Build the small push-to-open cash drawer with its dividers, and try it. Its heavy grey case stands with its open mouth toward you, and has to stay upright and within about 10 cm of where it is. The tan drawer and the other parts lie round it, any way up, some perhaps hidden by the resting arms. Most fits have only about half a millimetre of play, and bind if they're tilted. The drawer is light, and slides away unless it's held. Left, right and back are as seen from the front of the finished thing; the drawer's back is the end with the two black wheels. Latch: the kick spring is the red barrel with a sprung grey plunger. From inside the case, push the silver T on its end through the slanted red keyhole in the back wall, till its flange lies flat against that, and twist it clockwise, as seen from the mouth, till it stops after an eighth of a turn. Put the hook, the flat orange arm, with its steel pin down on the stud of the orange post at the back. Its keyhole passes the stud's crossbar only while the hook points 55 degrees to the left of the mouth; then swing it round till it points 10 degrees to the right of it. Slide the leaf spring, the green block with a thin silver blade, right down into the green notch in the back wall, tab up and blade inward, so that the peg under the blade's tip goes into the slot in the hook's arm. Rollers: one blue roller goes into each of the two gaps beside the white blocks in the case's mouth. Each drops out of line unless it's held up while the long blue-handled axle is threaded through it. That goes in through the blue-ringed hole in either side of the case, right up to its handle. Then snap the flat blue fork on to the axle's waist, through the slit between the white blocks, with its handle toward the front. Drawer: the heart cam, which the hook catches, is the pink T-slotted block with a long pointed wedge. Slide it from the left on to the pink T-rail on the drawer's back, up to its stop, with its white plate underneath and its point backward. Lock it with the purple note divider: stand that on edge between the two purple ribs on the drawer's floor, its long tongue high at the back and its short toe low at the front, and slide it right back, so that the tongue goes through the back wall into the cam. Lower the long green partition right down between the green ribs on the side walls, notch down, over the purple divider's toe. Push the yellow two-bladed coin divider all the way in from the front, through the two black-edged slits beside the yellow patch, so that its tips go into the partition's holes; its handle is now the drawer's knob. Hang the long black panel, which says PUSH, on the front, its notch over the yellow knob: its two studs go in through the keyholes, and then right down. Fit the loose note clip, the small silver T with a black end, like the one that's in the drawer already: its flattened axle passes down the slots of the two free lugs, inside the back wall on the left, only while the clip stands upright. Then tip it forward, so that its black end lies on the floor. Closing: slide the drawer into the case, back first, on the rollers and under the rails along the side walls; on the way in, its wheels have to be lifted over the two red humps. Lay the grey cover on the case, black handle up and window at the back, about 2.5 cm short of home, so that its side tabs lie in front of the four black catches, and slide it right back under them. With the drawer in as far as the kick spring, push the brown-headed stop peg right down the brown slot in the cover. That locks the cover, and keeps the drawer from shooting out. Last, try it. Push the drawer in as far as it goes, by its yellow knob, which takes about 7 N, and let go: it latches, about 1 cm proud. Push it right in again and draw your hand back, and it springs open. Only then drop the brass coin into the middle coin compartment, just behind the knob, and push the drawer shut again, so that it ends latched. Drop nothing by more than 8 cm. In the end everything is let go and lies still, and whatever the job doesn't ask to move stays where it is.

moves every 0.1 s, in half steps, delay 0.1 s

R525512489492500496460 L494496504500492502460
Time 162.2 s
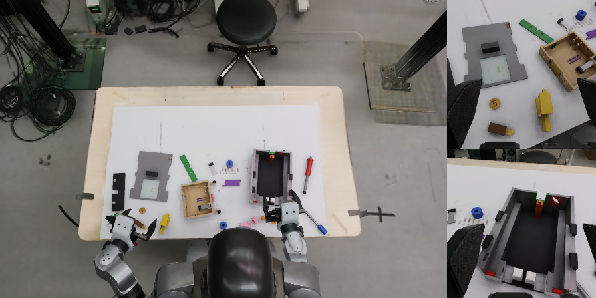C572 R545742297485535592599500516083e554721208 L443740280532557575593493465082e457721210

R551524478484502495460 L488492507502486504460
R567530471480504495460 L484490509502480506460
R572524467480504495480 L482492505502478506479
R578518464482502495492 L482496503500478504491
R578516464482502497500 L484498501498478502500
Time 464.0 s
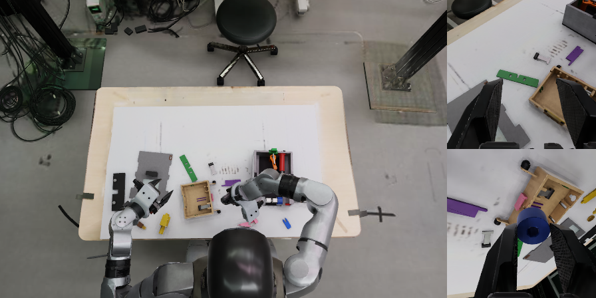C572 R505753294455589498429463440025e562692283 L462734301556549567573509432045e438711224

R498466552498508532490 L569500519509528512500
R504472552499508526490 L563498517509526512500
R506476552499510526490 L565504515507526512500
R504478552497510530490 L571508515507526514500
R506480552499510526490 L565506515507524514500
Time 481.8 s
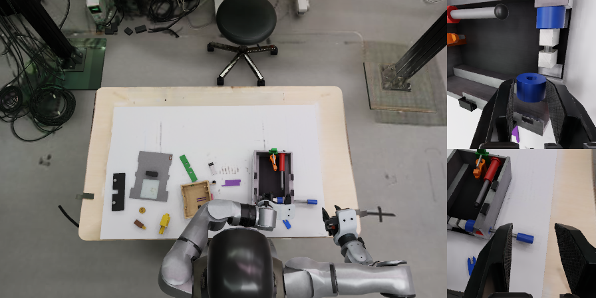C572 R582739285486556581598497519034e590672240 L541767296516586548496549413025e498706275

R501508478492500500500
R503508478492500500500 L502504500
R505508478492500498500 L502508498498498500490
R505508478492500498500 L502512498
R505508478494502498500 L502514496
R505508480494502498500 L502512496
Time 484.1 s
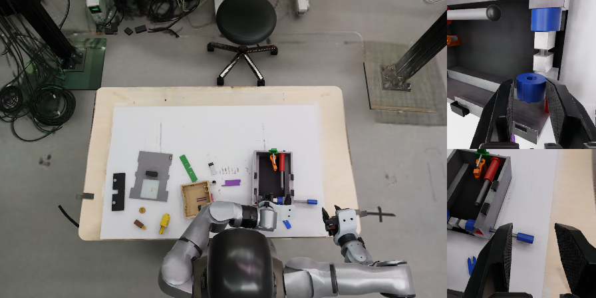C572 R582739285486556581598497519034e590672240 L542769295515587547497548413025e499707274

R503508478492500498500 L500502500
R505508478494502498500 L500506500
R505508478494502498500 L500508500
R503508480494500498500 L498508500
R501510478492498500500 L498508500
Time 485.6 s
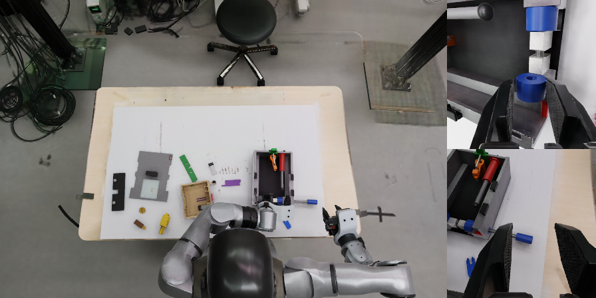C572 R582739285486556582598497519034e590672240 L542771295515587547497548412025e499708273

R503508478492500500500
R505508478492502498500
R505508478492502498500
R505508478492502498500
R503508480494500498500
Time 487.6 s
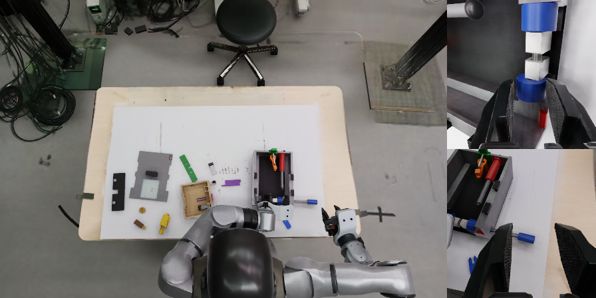C572 R582739285485556581598497520034e590672240 L541775296515586548497549413025e500709271

R503508478492500500500 L502502494
R503508478492500498500 L500502494
R505508480494502498500 L502502494
R505508480494500498500 L502502494
R503506480494500500500 L500502494
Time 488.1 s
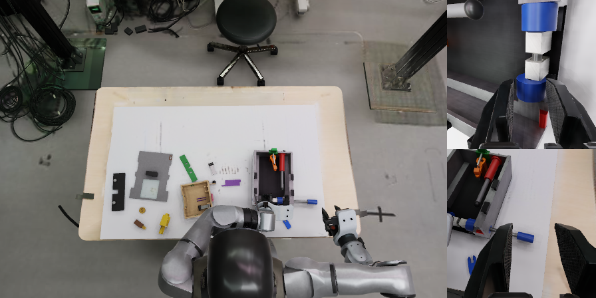C572 R582739285486557581598497519034e590672240 L541775296515586548497549413025e500709271

R501506480494500500500 L502502494
R503508480494500500500 L500502494
R503508480494500500500 L500502494
R503508480492500500500 L502502494
R503508478492500500500 L502504494
R503508478492502498500 L500504494
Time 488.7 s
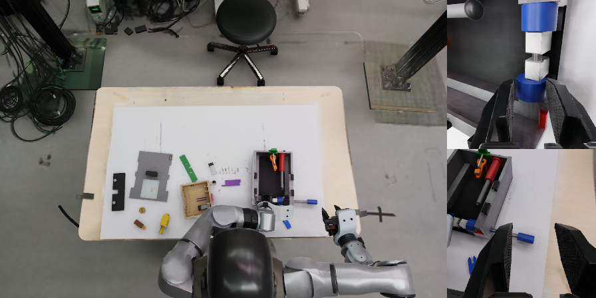C572 R582739285485556581598497520034e590672240 L542775296515586548497549413025e500709271

R505506480494502498500 L500502494
R503506478494500498500 L500502494
R503508478494500500500 L502502494
R503508478492500500500 L502502494
R501508478492500500500 L500502496
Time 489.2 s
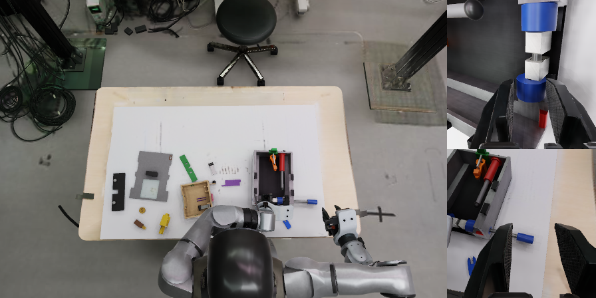C572 R582739285486556582598497519034e590672240 L541775296515586548497549413025e500709271

R503510478492500498500 L500502494
R505508478494500498500 L502502494
R503508478492500498500 L502502494
R503508478492500500500 L502504494498498500490
R503508478492500500500 L502504492
R503508480494500498500 L502504492
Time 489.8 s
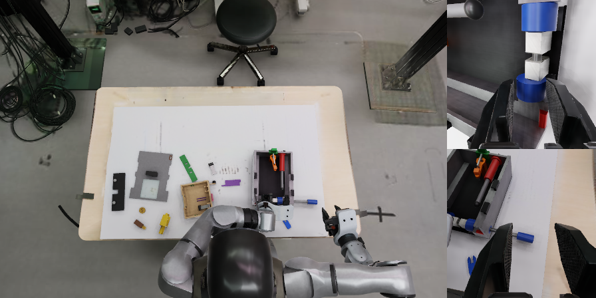C572 R582739285485557581598497520034e590672240 L541775296515586548497549413025e500709271

R505508480494502498500 L502504492
R503506480494500498500 L502504492
R501506478494500500500 L502502492
R501508478494500500500 L502502494
R501508478494500500500 L502502494
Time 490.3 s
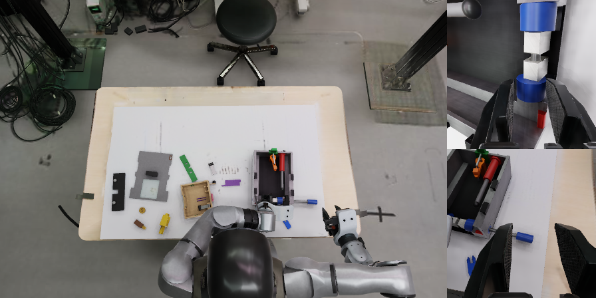C572 R582739285486556581598497519034e590672240 L541775296515586548498549413025e500709271

R501508478492500500500 L502502494
R501508476492500500500 L502502494
R501508478492500500500 L502502494
R503508478492500498500 L502502494
R503508478492500498500 L502502494
R503508478492500498500 L502502496
R503508478494500500500
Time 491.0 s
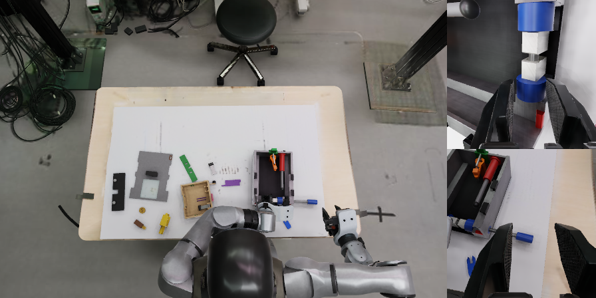C572 R582739285486557581598497519034e590672240 L541775295515587548498549413025e500709271

R503508478494500500500
R503506480494500500500
R503510478492500498500
R503510478492500498500
R503510478492500498500
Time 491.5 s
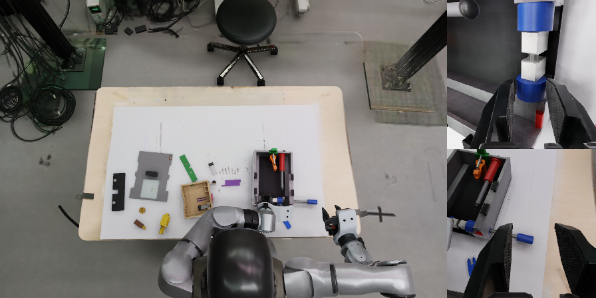C572 R582739285486556582598497519034e590672240 L541775295515587548498549413025e501709271

R501508478492500500500
R501508478492500500500
R506498504504502500500
R510486532516506497500
R512478551524510497500
R515474555526512497500
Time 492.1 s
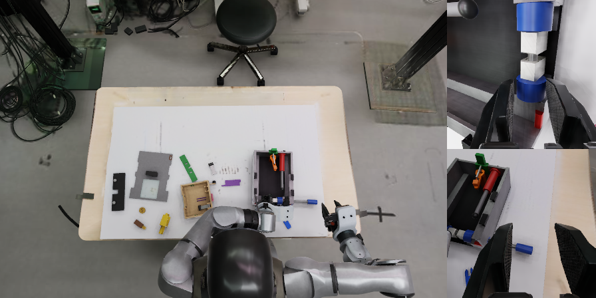C572 R582737290487550585598496518034e591673241 L541775295515587548498549413025e501709271

R517472553526512499500
R517470553528514501500
R519466553528516501500
R518464551530516503500
R520460551530518505500
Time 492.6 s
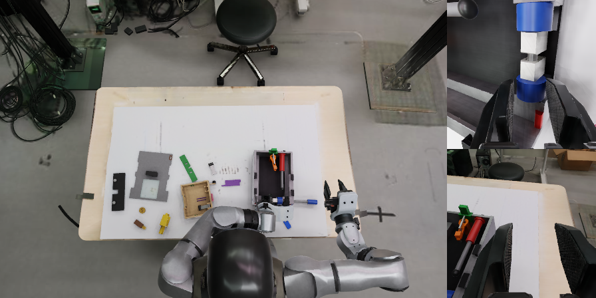C572 R584729305496529596600494507034e591679244 L541775295515587548498549413025e501709271

R520456549530520505500
R522450549530522507500
R520450545532520508500
R520450541533522510500
R524446539533522512500
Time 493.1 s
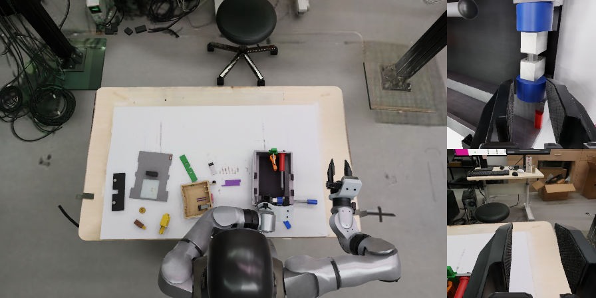C572 R587718318509504599600501491034e591684249 L541775295515587548498549413025e501709271

R522444535533522514500
R524446533531522515500
R517466517520514509500
R512484503510508504500
R506496496
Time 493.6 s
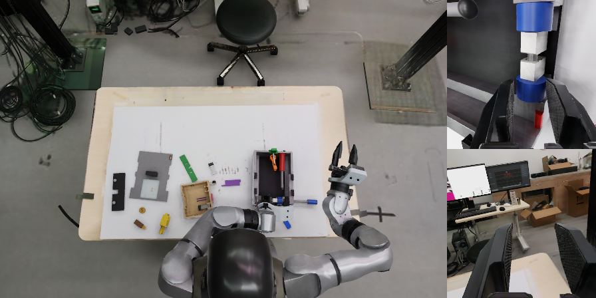C572 R591708326525486596596514477034e590688253 L541775295515587548498549413025e501709271

R502500494
R500502494
R500500494
R500500496
R500502496
R500502494
R500502494
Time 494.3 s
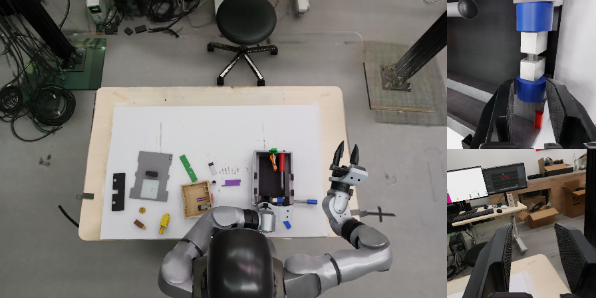C572 R591708326527485595596515475034e590688254 L541775295515587548498549413025e501709271

R500502494
R500502494
R500502494
R498502496e502500496
R492506500498496500500e500502498
R482514507494496502500e498508502
R471524513492494506500e498514504
R461526518490494510500e496520506
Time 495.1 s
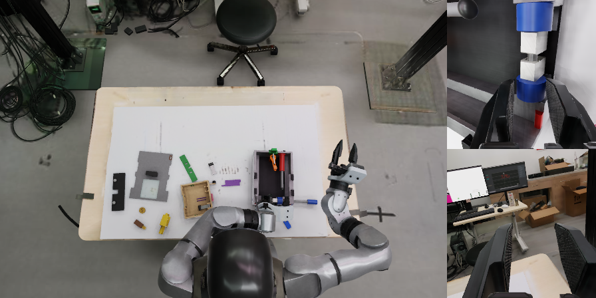C572 R590708328527486595596517476034e590689254 L541775295515587548498549413025e501709271

R451528522491492514500e494524506
R441528525489492517500e492528508
R435524527489490517500e490532508
R429518525489490517500e488534509
R425514526489490519500e486538509
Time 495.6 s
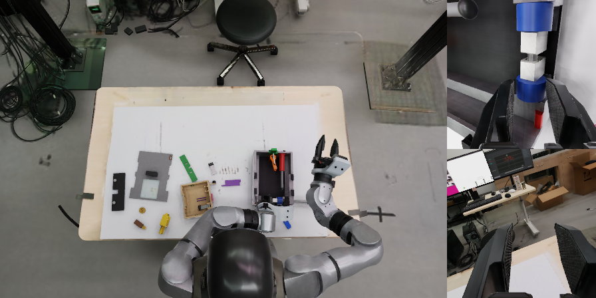C572 R578715334524499597593528478034e587696257 L541775295515587548498549413025e501709271

R427506524491490518500e482540507
R429502521491490518500e480542505
R437492517491494518500e480542503
R447482515493496518500e478544501
R456480508493496516500e476544497
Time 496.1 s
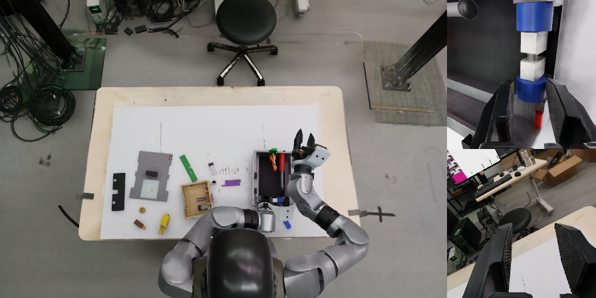C572 R563718339518513598588541478034e583705259 L541775295515587548498549413025e501709271

R474474505493500514500e474544493
R490474500493504512500e472544491
R508474496495508512500e469542489
R521482489492510510500e469542485
R539486482492514508500e469540483
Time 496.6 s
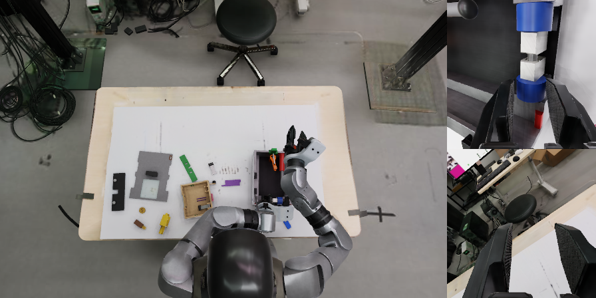C572 R558716340517524596581552473034e576715258 L541775295515587548498549413025e501709271

R551496476488518507500e467538482
R561506469486520505500e467534480
R568516463484522503500e467532480
R572530453482524501500e467530476
R572538447480524501500e467528476
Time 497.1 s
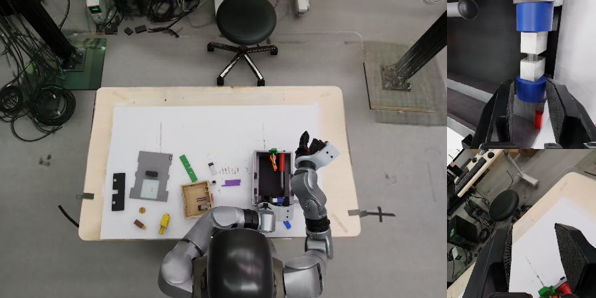C572 R568718335527538589571554456034e568723255 L541775295515587548498549413025e501709271

R567546441478524501500e469524475
R563550437476522499500e471520475
R557550433476520499500e473518477
R549550434476518499500e473516477
R539546438476516499500e477512479
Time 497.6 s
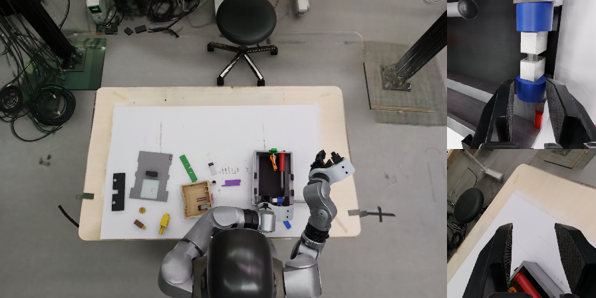C572 R582729322539554575559548435034e561728250 L541775295515587548498549413025e501709271

R531542442478514497500e481510481
R524536451482510497500e483508483
R516526461488506497500e487506485
R509514476492502496500e493504488
R501506486496500496500e498502490
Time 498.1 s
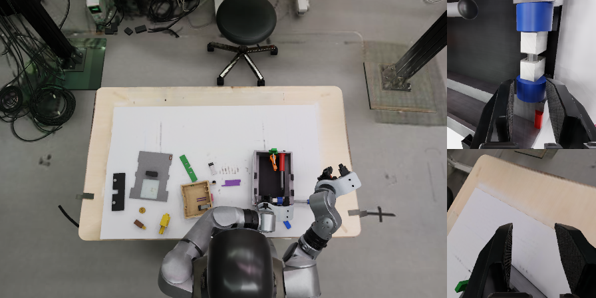C572 R589737312544564563551539424034e557730248 L541775295515587548498549413025e501709271

R496502494
R494498496
R496498498
R496498498
R494498498
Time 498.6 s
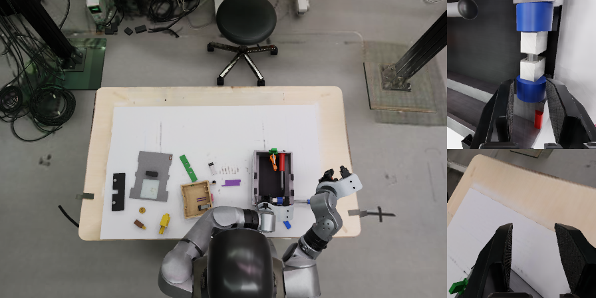C572 R590738311545565561550538422034e556730247 L541775295515587548498549413025e501709271

R494498498
R494498498
R494498500
R494498500
R494498500
R496498500
R496498500
R496498500
Re498500498
R498500500500500498500e496500502
R500500500e496500502
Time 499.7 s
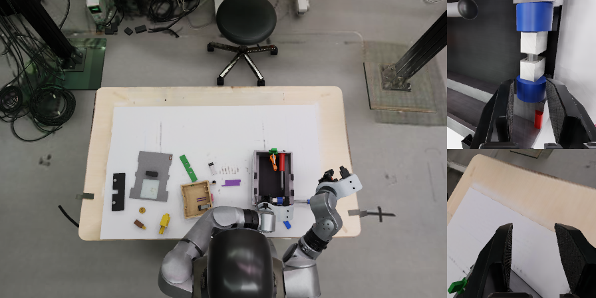C572 R589738310545565561551538423034e556730247 L541775295515587548498549413025e501709271

Re498500502
hold
R496498502
R494498502
R494498502
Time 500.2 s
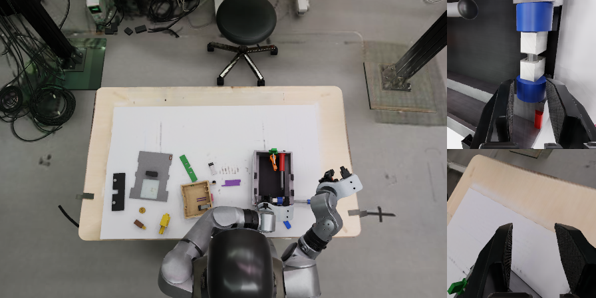C572 R590738310545565561550538422034e556730248 L541775295515587548498549413025e501709271

R496500502
R496498502
R496498502
R496498502
R496500502
R496498502
hold
R496500500
hold
R522512493496496510500
R547526484493494520500
R553532481491492526500
R547538476492492532500
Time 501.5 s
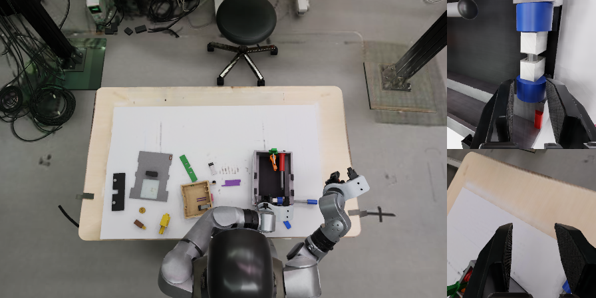C572 R595740309541570559549538422034e561729247 L541775295515587548498549413025e501709271

R541550468490492539500
R532554460492492542500
R522554459494494544500
R506552460498494546500
R500546460500496544500
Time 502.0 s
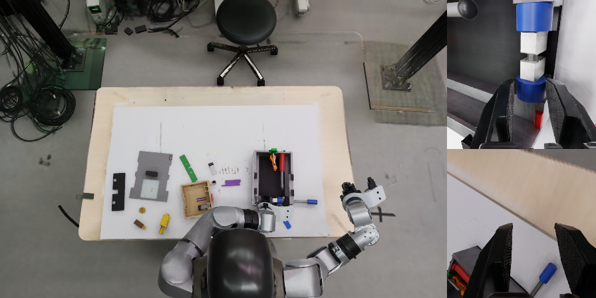C572 R603751301515582556541546421034e572724245 L541775295515587548498549413025e501709271

R492542460502498544500
R488536463504500544500
R478534463504502544500
R472532463506504542500
R462528468508506540500
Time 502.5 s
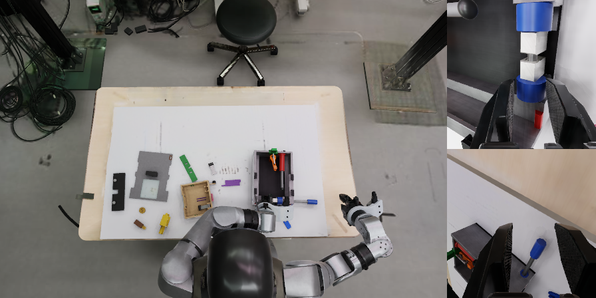C572 R599761293484580557521559422034e577720240 L541775295515587548498549413025e501709271

R461524470510506536500
R469514479509506526500
R471512481507504520500
R477510487505504516500
R479508487505504512500
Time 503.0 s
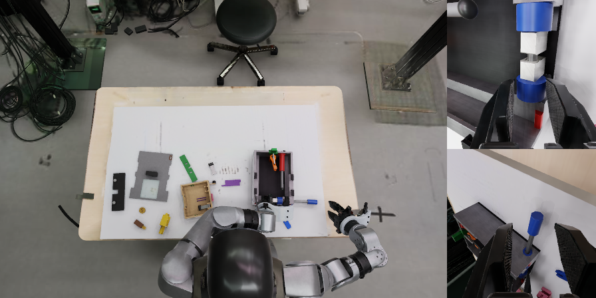C572 R591765289471573562507566425034e576721238 L541775295515587548498549413025e501709271

R483508487502504510500
R487504489502504508500
R493502488502502506500
R491504488502504506500
R491506486502504506500
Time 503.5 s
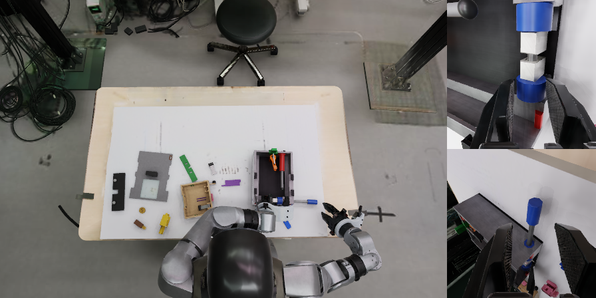C572 R587767288466569564501568427034e574723236 L541775295515587548498549413025e501709271

R493506488
R502500492
R504502492
R506500492
R506502492
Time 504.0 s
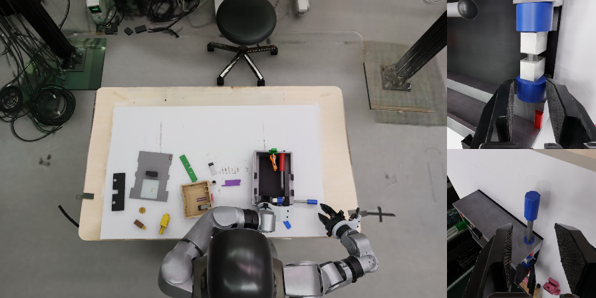C572 R585767288465567565498569428034e573723236 L541775295515587548498549413025e501709271

R506502490
R506502492
R506502492
R506502492
R506502492
R506502492
R506502492
R506502492
R506502492
R500514502502500500500
R494524510
R496528506
R498524506500500498500
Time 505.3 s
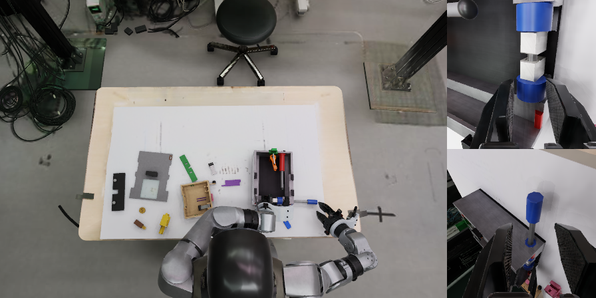C572 R584769290464565567498571429034e574723236 L541775295515587548498549413025e501709271

R500522504
R500522506
R502516504500500496500
R504514502
R504514502
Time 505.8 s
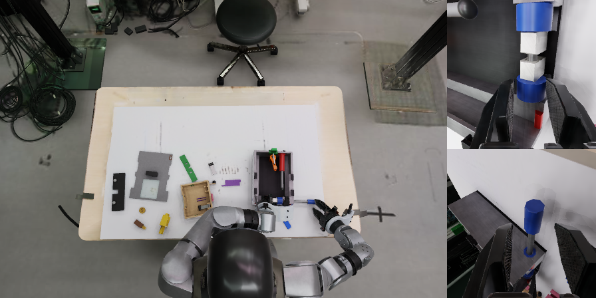C572 R582773293464564568498572431034e574723239 L541775295515587548498549413025e501709271

R506512500
R504512500
R504512502
R506508500e510492500
R506506496e510492496
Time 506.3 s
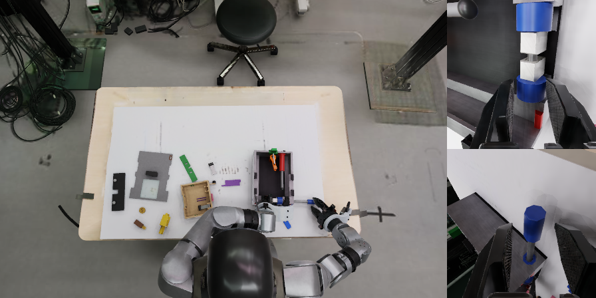C572 R581775294464565567499572430034e574722240 L541775295515587548498549413025e501709271

R508500496
R508500496
R512502493
R510502492
R510502492
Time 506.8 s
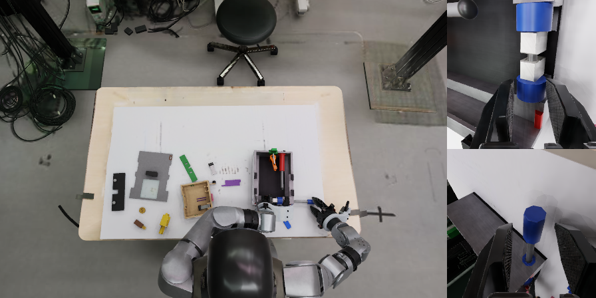C572 R581775295464564568499572431034e575722240 L541775295515587548498549413025e501709271

R510502494
R510502494
R508502494
R510502494
R510502494
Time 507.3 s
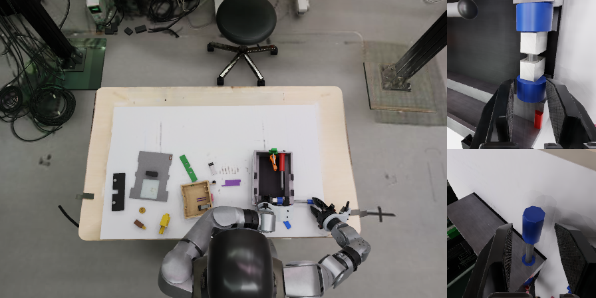C572 R581775294464564568498572431034e575722240 L541775295515587548498549413025e501709271

R510502494
R508498494
R506496496
R508492498506502498500
R510492496512502497500
R510502490508502496500
R512510489504502494500
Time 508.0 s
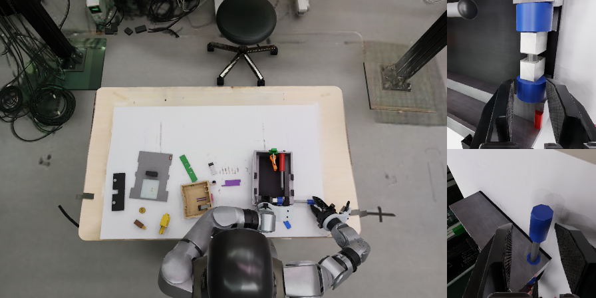C572 R581774295464561571498575434034e575722239 L541775295515587548498549413025e501709271

R510508492
R508508490
R510504492
R510504490
R510504490
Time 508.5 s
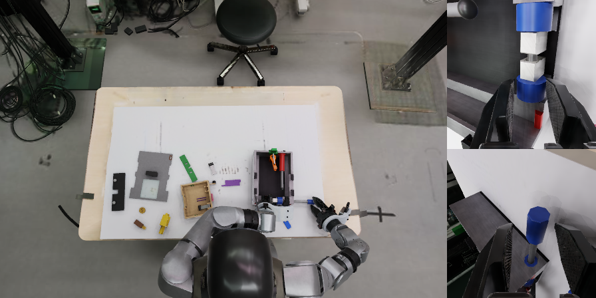C572 R581774295465560572499577436034e575722238 L541775295515587548498549413025e501709271

R510504490
R510504490
R510504490
R510504490
R510504490
R510504490
R510504490
R510504490
R510504490498500498466
R510504490498500498466
R510502492498502498480
R508500496498500496483
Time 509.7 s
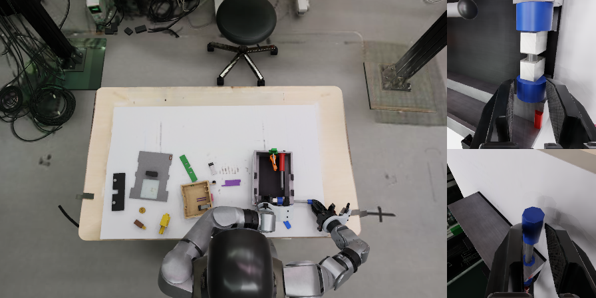C572 R581775294465560572499576435017e575722239 L541775295515587548498548413025e501709271

R510500496498500496483
R508500494498502498483
R506500494
R508500496
R508500494
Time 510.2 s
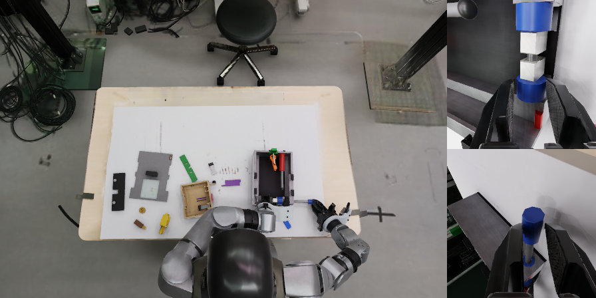C572 R581775294466561571500576434017e575722238 L541775295515587548498548413025e501709271

R508500494
R508500494
R508500494
R508500494
R508500494
R508500494
R506500496
R506500496
R506500496
R506502496
R500500496
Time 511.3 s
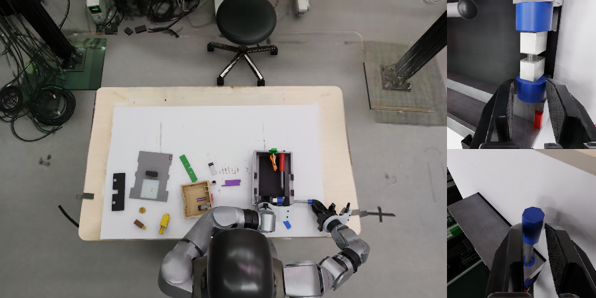C572 R581775294466561571500575434017e575722238 L541775295515587548498548413025e501709271

R494500496
R490500498
R486500501
R486500499
R492498498500500500490
